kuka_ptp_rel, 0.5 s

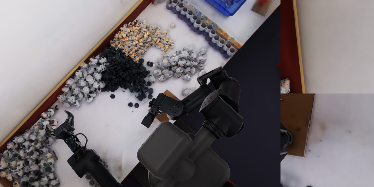R joints -7 -43 71 -124 58 64 76, 207 -157 50, 0 0 -100, 99 16 0, 28. L joints 1 11 -4 -91 8 13 -5, 567 238 168, 96 -13 -24, -15 -99 -3, 107. Camera 175 7 1433, 11 -12 -99, -74 -67 0

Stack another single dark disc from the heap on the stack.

R: PTP_REL {A1 1.41, A2 0.01, A3 -1.10, A4 1.13, A5 -1.73, A6 -0.43, A7 -2.38}
R: GRIP(12.2)
